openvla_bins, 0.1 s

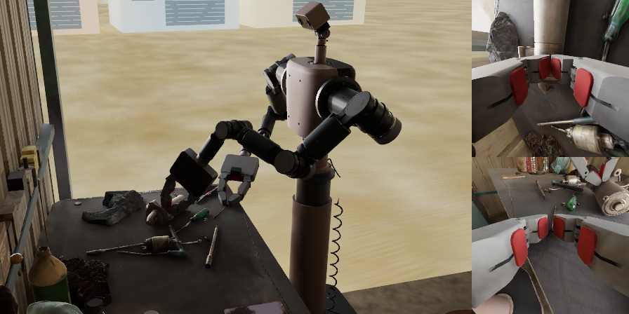R -35 182 1944, -26 66 -70, -96 -10 26, 15. L -249 194 1809, -50 67 55, 72 68 -17, 11. Base. Camera 856, 0 -94 -34

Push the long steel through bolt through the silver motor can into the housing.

128 127 128 128 128 128 35 128 128 128 128 128 128 26 128 128 128
